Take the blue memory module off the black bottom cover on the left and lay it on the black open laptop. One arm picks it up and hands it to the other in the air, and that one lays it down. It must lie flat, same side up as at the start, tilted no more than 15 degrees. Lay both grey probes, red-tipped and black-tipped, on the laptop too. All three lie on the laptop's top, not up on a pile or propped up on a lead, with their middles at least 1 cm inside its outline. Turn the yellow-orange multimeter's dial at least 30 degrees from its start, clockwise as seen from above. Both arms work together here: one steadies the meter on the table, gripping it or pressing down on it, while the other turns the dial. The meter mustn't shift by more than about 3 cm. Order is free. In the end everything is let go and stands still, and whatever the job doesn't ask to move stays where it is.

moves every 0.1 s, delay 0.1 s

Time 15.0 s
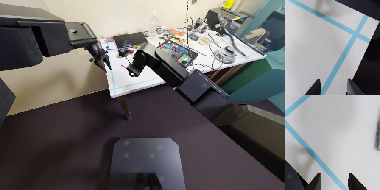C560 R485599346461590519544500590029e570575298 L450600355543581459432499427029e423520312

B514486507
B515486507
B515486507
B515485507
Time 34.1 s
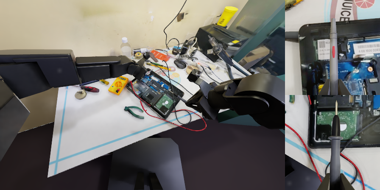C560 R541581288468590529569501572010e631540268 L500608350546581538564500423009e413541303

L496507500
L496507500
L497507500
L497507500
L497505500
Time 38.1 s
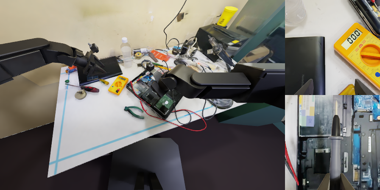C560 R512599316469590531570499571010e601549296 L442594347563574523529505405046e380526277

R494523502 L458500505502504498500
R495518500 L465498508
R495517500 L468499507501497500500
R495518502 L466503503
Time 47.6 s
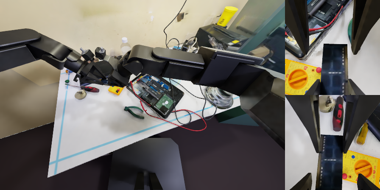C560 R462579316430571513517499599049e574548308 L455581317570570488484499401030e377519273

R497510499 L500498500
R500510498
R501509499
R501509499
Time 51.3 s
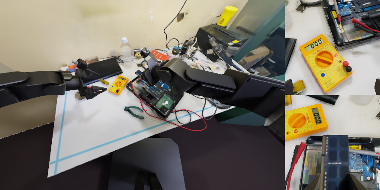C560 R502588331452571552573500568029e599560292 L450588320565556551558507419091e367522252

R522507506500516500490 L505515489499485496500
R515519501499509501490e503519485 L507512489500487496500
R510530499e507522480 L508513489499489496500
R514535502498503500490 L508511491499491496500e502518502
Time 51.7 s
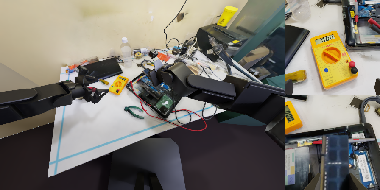C560 R507594332458570558581501559029e600564288 L448591319553552567576507435091e368526252

R516531506499504498490 L509510492498493496500e503518503
R508525504 L506506496500494497500
R504524500 L506502499501495498500
R504521499 L505503498500496498500
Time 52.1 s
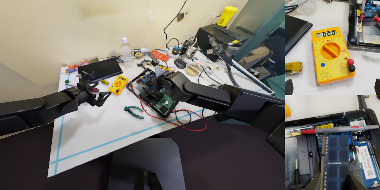C560 R511604334460570559583500556029e602569283 L449594318547551572582504443091e368531253

R503516499499501500504 L506505496499497498500
R501514498 L504504498499497498500
R501513497499500499490 L505504498499498498500
R500511498 L503504498500498499500
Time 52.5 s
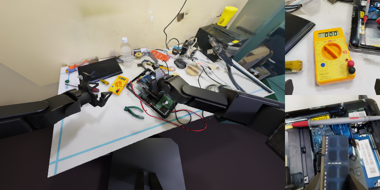C560 R511608334461570560584500555029e602571282 L450595317545550574584503446091e369533254

R499507498499500500504 L503506498501493498500
R500505498 L504508497500489497500
R499503497499499500490 L510510494499491495500
R499502498 L509505496500496497500
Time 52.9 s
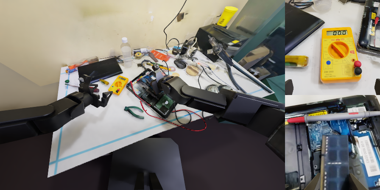C560 R512610335461571559584500555029e602571281 L449597317537548580590502457091e371537256

R499502498500500500504 L505503497
R499502499 L502501499
R499502498500500500490 L501501499
R499502498
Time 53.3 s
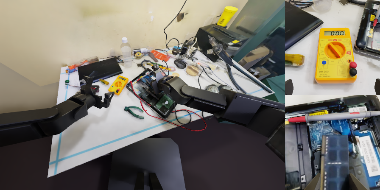C560 R512610334461571559584500555029e601571281 L451597317536547581591501459091e372540257

R499501498500500500504
L501501499
R499500499500499500490
hold
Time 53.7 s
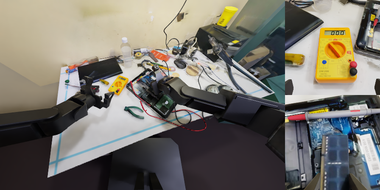C560 R512611334461571559584500555029e601572281 L451598316536547581591501459091e372540257

R500500500500500500504
hold
R500499500500500500490
hold
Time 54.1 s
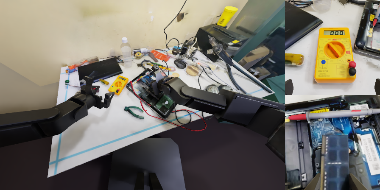C560 R512611334461571559584500555029e601572281 L451598316536547581591501459091e372541257

R499499500500500500514 L501505502
R500500501500500500514 L502508504501500499500
R499494501500500501510 L502512506
R500488501 L497515507501499501500
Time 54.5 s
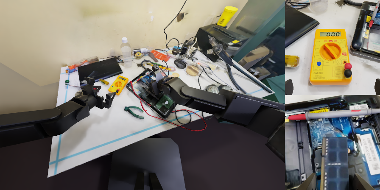C560 R512611334461571559584500555041e601571282 L453599317537546581591499458091e373542258

R497474503500496499500 L496513507
R493462505500492498500 L496513505
R492452511502491499500 L496512505501499501500
R485460510502488498500 L498513505
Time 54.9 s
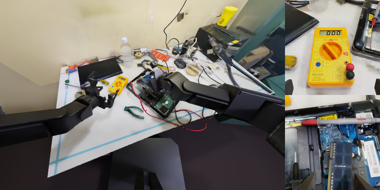C560 R510603333459574554579499561041e601567285 L453601318538544581591500458091e374545259

R480468509501487496500 L497515506500499501500
R478477510500486495500 L498514507501499500500
R473485510499484496500 L497516507
R474495510498485494500e480488519 L496516507
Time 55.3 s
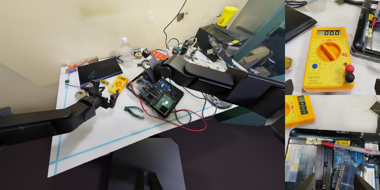C560 R500592335451577542561496579041e597557294 L455606320539542582591499458091e375548261

R473497512498485494500e475488519 L496514509
R469494512498485495500 L497514509
R471491515499486494500 L497514509
R471493514499486494500 L497514509
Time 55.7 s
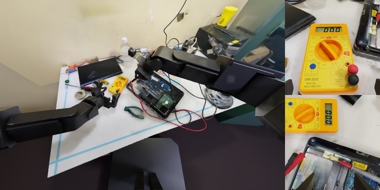C560 R488591336450582526538495592041e587552302 L456609322539542582591499457091e377550262

R470496513499486494500 L496514509
R471497512498485494500 L495511506
R471495513498485494500 L495507504
R475497513499487493500 L494505502
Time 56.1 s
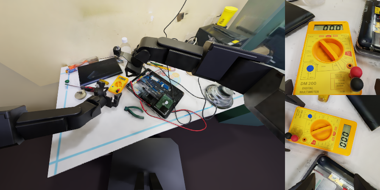C560 R475590337451587510513495599041e574544309 L457612324539542582591500458091e378552263

R478499512499487493500e462484510 L494504502
R477509506498487494500e460491507 L495504502
R475514504497490496500 L494504502
R482512503498494496500 L496503502
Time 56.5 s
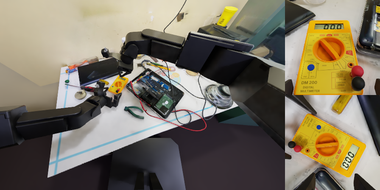C560 R466594337458591498490498599041e560540312 L456612324538543582591500458091e378552263

R488511503500497497500 L497502501
R494511501500496498500 L498501501
R495512499500496498500
R494510499500498499500
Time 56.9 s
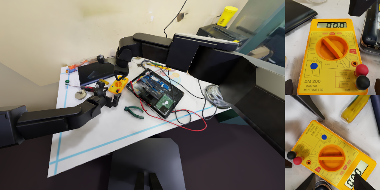C560 R462599336461592494484499599041e552540313 L455613325537543582591500459091e378552263

R495508499500498499500
R496508498500498499500
R496508498500498499500
R496508496
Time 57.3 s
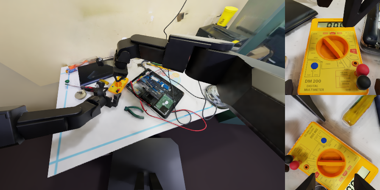C560 R461601336462592494480499598041e549540312 L455613324537543582591500459091e378552263

R496509497499498499500
R497509496
R497506499
R498504498
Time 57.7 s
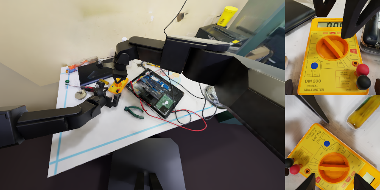C560 R460603335462592492478499598041e547540312 L455613325537543582591500459091e378552263

R498503499
R498502499
R498502499
R499502499
R499502499
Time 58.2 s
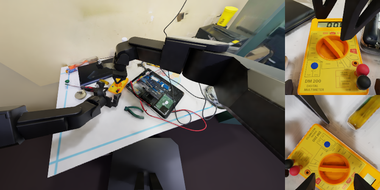C560 R460604335462592492478500598041e547541312 L455613325537543582591500459091e378552263

hold
hold
hold
hold
R498507499500499499479 L500500500500500500473
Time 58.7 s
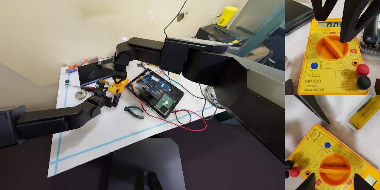C560 R460604335463592492478500598041e546541312 L455613325537543582591500459091e378552263

R496514499500498499479 L500500500500500500473
R496517498499499499490 L500500500500500500485
R499517499 L500500500500500500491
R502514502 L500500500500500500491
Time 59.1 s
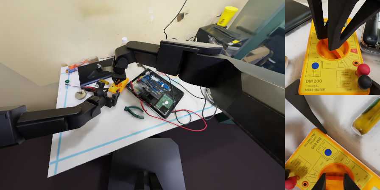C560 R458610334463593491476500597019e543542311 L455613325537543582591500459073e378552263

R502513501 L500500500500500500491
R502509502500509499500
R503509502500517499500
R505508496498518500500
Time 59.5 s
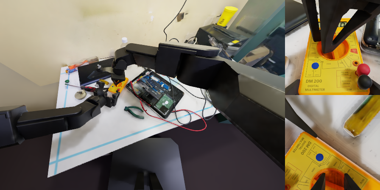C560 R456610336463593497486498599020e542544311 L455613325537543582591500459073e378552263

R509509494497517500500
R508508493497517500500
R508508493497517501500
R508509492498517501500
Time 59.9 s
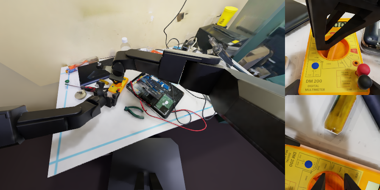C560 R456610338463592507514498599020e547550309 L455613325537543582591500459073e378552263

R507508492498517500500
R506508492497516500500
R506508492497517500500
R505508493498517500500e502522490
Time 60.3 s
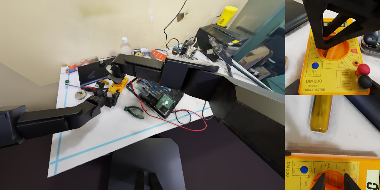C560 R457610338465592518544499590020e548557307 L455613325537543582591500459073e378552263

R504508492498516500500
R504508493497518500500
R504509493497518499500
R504499494497509499500
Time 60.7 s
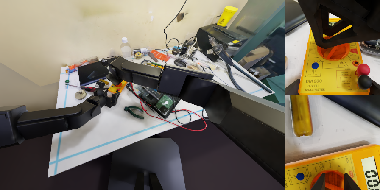C560 R458610338471592528567499574020e547562304 L455613325537543582591500459073e378552263

R503491494
R503490498
R502485503
R503484504e506484509
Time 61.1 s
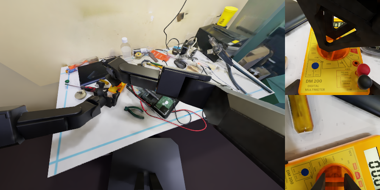C560 R459610336474593525568499574020e546561304 L455613325537543582591500459073e378552263

R503481506e506480511
R506480511504499500500
R508487508
R508491506
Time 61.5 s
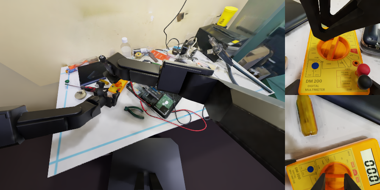C560 R458605337472593525567500574020e546558306 L455613325537543582591500459073e378552263

R508488508
R507486508e507482509
R507488508e507482508
R508491509
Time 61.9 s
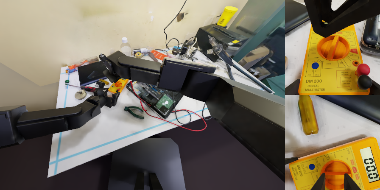C560 R458602337472593524567500574020e547555307 L455613325537543582591500459073e378552263

R507496505
R507497503
R507497504
R505497504
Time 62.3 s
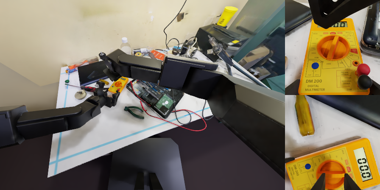C560 R460602338473593525568500574020e547554308 L455613325537543582591500459073e378552263

R502497502
R500498501
hold
hold
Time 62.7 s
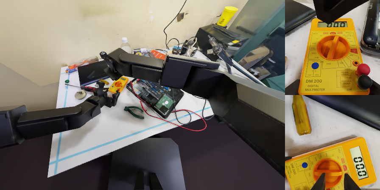C560 R460601339472593525567500574020e548553308 L455613325537543582591500459073e378552263

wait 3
R502490503 L500500500500500500515
R503480506 L500500500500500500515
R503473509 L500495500500500500512
R501472509 L499491498
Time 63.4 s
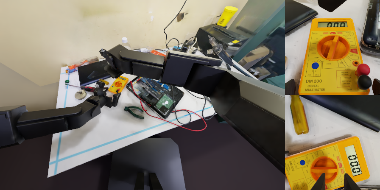C560 R461596341474593525568499574020e549549310 L455613325537543582591500459086e378551263

R501472508e503476508 L498475489
R502472508e503473508 L492461482
R503481508 L494461484
R500496500 L500473490
